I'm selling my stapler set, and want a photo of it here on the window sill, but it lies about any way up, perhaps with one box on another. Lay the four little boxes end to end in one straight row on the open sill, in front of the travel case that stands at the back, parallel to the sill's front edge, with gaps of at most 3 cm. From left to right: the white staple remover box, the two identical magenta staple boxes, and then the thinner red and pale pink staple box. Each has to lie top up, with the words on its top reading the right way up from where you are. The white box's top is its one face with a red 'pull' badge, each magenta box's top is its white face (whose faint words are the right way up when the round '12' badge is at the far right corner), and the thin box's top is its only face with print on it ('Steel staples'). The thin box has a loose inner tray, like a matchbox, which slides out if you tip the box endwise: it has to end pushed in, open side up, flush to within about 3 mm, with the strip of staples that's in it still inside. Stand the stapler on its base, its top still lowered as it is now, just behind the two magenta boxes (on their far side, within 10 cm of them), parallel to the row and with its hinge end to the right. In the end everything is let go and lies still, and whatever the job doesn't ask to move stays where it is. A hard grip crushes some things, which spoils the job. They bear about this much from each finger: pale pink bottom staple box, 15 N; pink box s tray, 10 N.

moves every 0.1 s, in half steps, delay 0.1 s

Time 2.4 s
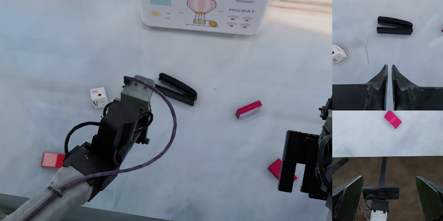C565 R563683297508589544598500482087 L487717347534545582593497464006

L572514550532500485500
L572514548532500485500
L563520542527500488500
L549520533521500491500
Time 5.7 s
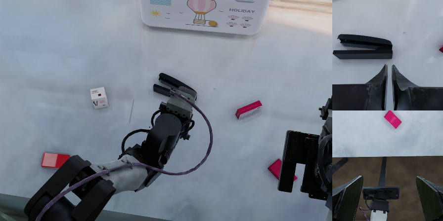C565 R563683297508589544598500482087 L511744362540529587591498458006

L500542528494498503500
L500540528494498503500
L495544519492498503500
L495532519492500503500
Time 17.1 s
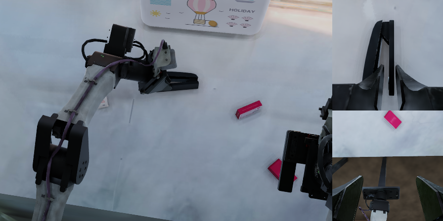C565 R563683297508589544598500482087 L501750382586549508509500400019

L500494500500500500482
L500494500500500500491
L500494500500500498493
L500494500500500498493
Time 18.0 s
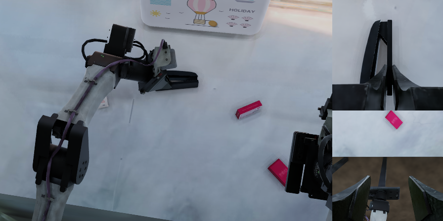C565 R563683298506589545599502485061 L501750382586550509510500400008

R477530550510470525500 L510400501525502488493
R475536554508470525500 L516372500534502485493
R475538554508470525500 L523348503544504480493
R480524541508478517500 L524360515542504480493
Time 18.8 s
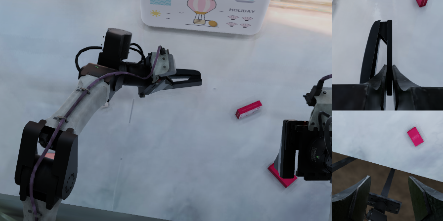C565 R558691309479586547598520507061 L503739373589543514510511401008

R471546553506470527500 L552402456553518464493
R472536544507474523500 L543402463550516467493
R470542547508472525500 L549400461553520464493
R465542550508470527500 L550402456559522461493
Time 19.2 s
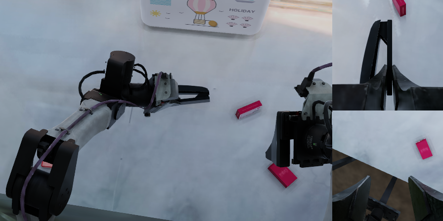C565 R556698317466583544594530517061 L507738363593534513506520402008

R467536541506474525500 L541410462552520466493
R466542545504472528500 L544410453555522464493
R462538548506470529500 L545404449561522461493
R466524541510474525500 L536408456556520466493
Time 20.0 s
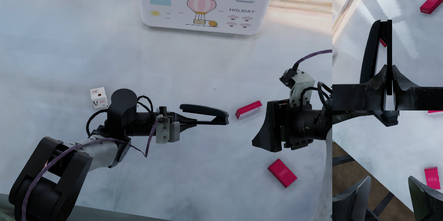C565 R551712329442573536581547536061 L517735345599510504499546411008

R469512521503484518500 L520458473532514481493
R466506519505484518500 L517470477530512482493
R466508519505484520500 L515482476526510484493
R468510515503486520500 L514492474522510485493
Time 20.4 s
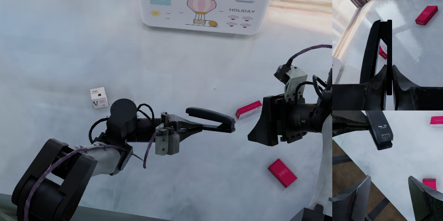C565 R549715333438571534577549541061 L519731341600503500498554416008

R469508510501486518500 L511494478518508487493
R471502508500488516500 L508492485517506490493
R471500506500490516500 L506492489517504490493
R467502499496490517500 L507494491515504492493
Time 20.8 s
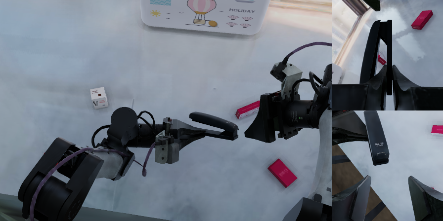C565 R548718337433567532573551546061 L521731338600499496497559419008

R467506497496490517500 L506500489513504492493
R469506496496492515500 L505502491511504492493
R471502494494494513500 L503500493511502494493
R475498494496494513500 L501498496509502495493
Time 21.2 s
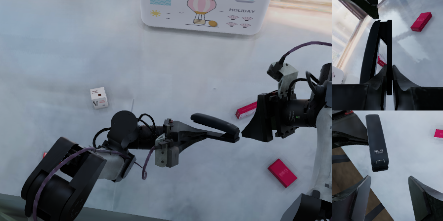C565 R546719337431566531571552548061 L521731336600497494497561421008

R479498493496496513500 L502496498509502495493
R479500493496496513500 L502494500509502495493
R481500493494496511500 L502496500507500495493
R483502492493496509500 L502496500508500497493
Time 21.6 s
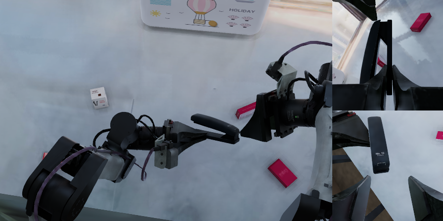C565 R545719337430565531570553549061 L521732336600496493497563422008

R487500492493496507500 L502496502
R491496493497498505500 L502496502
R497492496
R500494498
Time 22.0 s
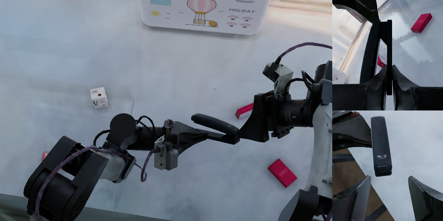C565 R543720337427563528567557548061 L522731336600495493498564423008

R500494498
R502496500
R502496500
hold
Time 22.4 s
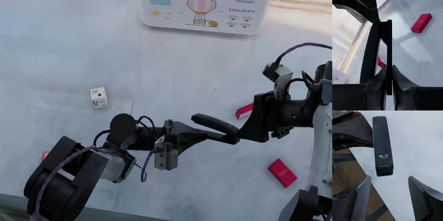C565 R543719336427562527567557548061 L522731336600495493498564424008

hold
hold
hold
hold
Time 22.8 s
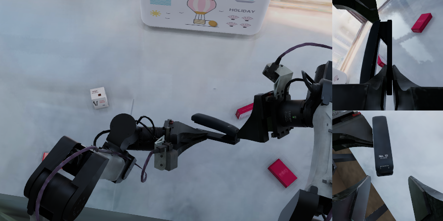C565 R543719337427562527567557548061 L522731336600495493498565424008

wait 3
R486500502500496500500
R472504504498492500500
R452520507494486501500
R443536508490484501500
R444550506484484502500
R464552503484490502500
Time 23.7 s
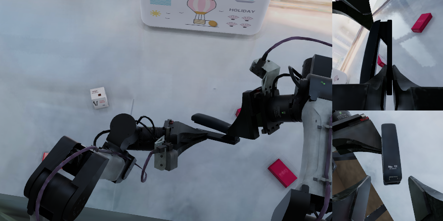C565 R536719338425562523563556553061 L522731336600495493498565424008

R476548499484494502500
R482540499488496502500
R480540499488494502500
R478542499488494502500
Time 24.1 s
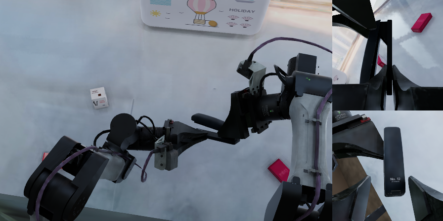C565 R532722339424562518561558554061 L522731336600495493498565424008

R478542501488494502500
R484536500490496501500
R486534500490496501500
R486534500490496499500
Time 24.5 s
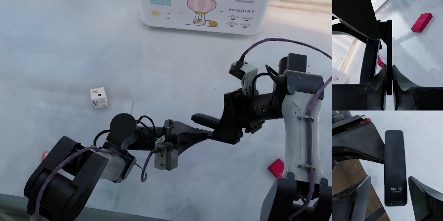C565 R529725339423562514559560554061 L522731336600495493498565424008

R484536500490496499500
R488534498490496501500
R493532497490498499500
R498530498490500499500
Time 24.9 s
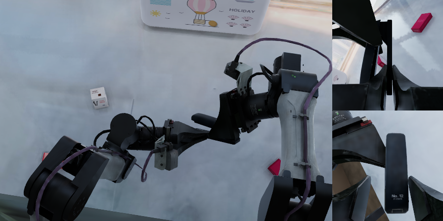C565 R527726339423562512558560555061 L522731336600495493498565424008

R498526498492500499500
R498526498492500499500
R498526498490500499500
R500524498492500499500
R499518496494500499500
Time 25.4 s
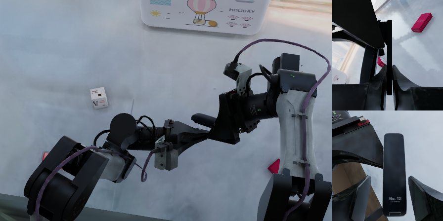C565 R527728339423562511557561554061 L522731336600495493498565424008

R499506496
R501502496
R501502496
R501502496
R501502496
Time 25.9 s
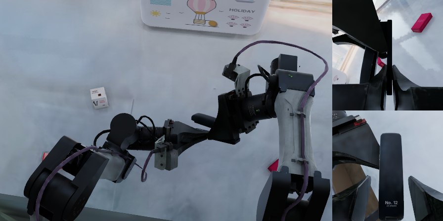C565 R527729339423563510557562554061 L522731336600495493498565424008

hold
hold
hold
hold
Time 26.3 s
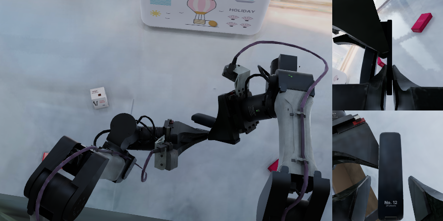C565 R527730339423563510558562554061 L522731336600495493498565424008

hold
hold
R500496500
R500496500
R500496502500500502460
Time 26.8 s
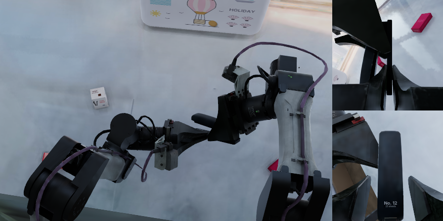C565 R527730339423563509558562553061 L522731336600495493498565424008

R500494502502500502460
R500494502502500502460
R498494502502500502468
R498494502502500502468
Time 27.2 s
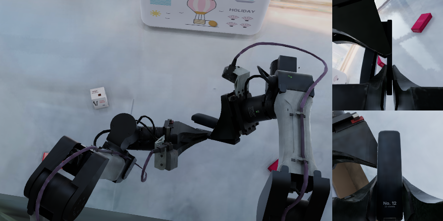C565 R527730339423563509558562553033 L522731336600495493498565424008

R498494502502500502468
R498494502 L500500500498500500514
R498494502 L500500500498500500512
R498494502 L500500500498500500510
R498494502 L497504496
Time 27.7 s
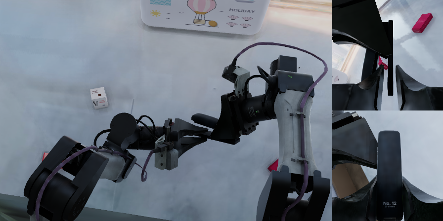C565 R527730339423563509558562553033 L522731336600495493498565424019

R498494502 L497504496
R498494502 L497504496
R498494502 L493504497
R500494502 L488504498496498501500
R498494502 L482504499
R498494502 L478506499496494503500
R498494502 L471504496494494503500
R500494502 L464502501496492503500
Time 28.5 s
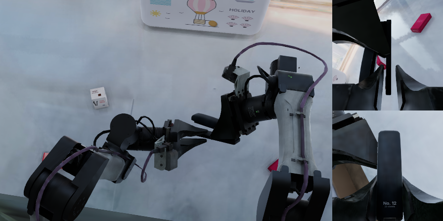C565 R527730339423563509558562553033 L521732335600495493497564423019

R500496502 L456494506496490503500
R500496502 L450494505494488503500
R501496504 L436494507488484504500
R503496504 L424494509484480504500
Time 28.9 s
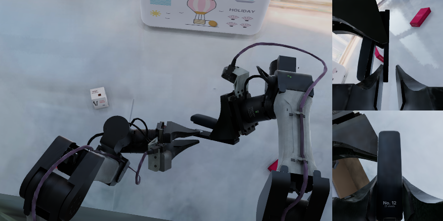C565 R526730338423563509557563553033 L517733336600496496499563422019

R501498510510498501490 L421494511475474508500
R498498516520494501490 L423492511469468509500
R490504526535486503490 L433486512465466509500
R482510533547482505490 L436486515465464509500
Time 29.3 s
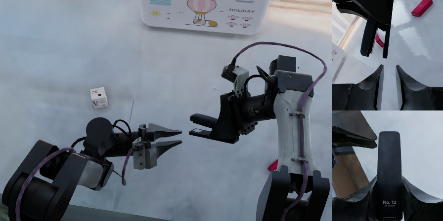C565 R526730339422562510556562555033 L506734336600501507506554416019

R474516532551478507490 L436490519463460507500
R466520533555476506490 L434496518461458508500
R459522536557474506490 L434500516461458508540
R455522537560472508490 L432498516461458508540
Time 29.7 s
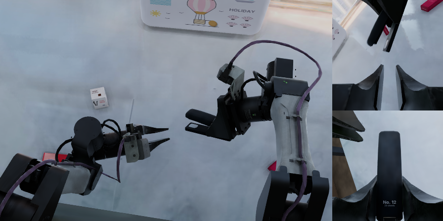C565 R523733342419556515549551571033 L498732338597506522518541411027

R455520541560472508490 L430496516463456507536
R455520541562474507490 L429498512463456507512
R456524535556476508490 L431494510469458507507
R457530526550476507490 L433492510473460506500
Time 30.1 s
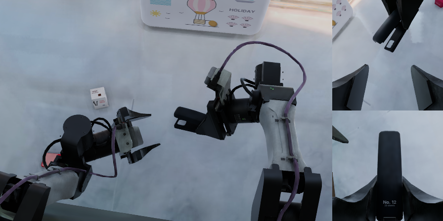C565 R517737346415549517537536586033 L490730340592513537533528410069

R458528528551476507490 L430494508473460506500
R458532532556474508490 L428498508471458506500
R460544528554474508490 L428504506467458507500
R462552528552476509490 L430508504466458505500
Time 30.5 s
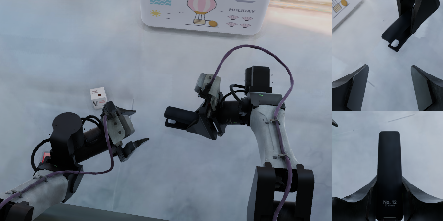C565 R511739349411542517526517595033 L482727343584520550547519414070

R471556520537482507490 L446510502474466504500
R480568513523488505490 L456508502480472503500
R487574506512492502490 L464506503484478504500
R490576501506492501490 L466500505488480504500
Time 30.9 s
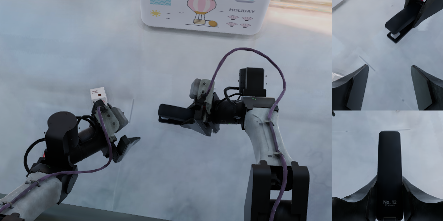C565 R508741352409536518519500598033 L476730343576529557557509419070

R492574497502494502490 L469490507492482503500
R492570497 L471482508496484501500
R492560497 L475476512500486500500
R491558495500496500490 L480476513502488500500
